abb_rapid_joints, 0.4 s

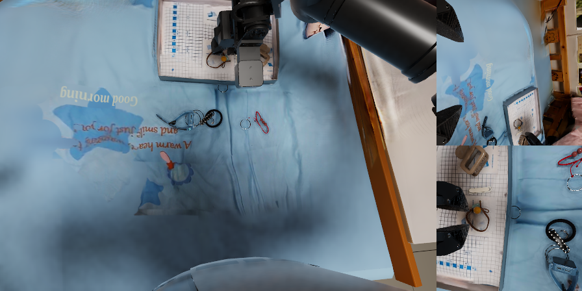R joints -64 -21 72 -70 58 -41 63, 541 -44 139, 30 8 -95, -4 100 7, 19. L joints 32 7 60 -140 2 45 -78, 268 431 280, 75 -35 -57, -40 -92 4, 92. Camera 157 41 680, 24 -9 -97, -7 -99 8
T_ROB_R: MoveAbsJ [-63.6,-20.5,72.0,-69.5,57.7,-40.8,63.1], vmax, fine, tool0;
T_ROB_R: g_MoveTo 19.3;
T_ROB_L: MoveAbsJ [32.4,7.0,59.5,-139.6,1.5,44.8,-77.9], vmax, fine, tool0;
T_ROB_L: g_MoveTo 92.4;

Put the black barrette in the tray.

T_ROB_R: MoveAbsJ [-60.3,-19.2,72.1,-72.2,56.9,-29.8,67.3], vmax, fine, tool0;
T_ROB_R: g_MoveTo 18.2;
